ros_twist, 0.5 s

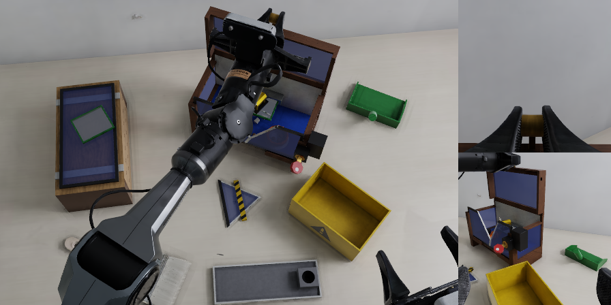R 179 -263 218, 97 22 -10, 22 -98 1, 100. L 566 -113 288, 88 -48 -3, -48 -88 0, 16. Camera 4 33 950, 44 -6 -89, -13 -99 0

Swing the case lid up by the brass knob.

right_twist: {linear: {x: 0.000, y: 0.000, z: 0.000}, angular: {x: 0.00, y: 0.00, z: 0.00}}
right_gripper: {position: 0.100}
left_twist: {linear: {x: 0.023, y: -0.014, z: -0.003}, angular: {x: -0.02, y: -0.04, z: 0.00}}
left_gripper: {position: 0.011}
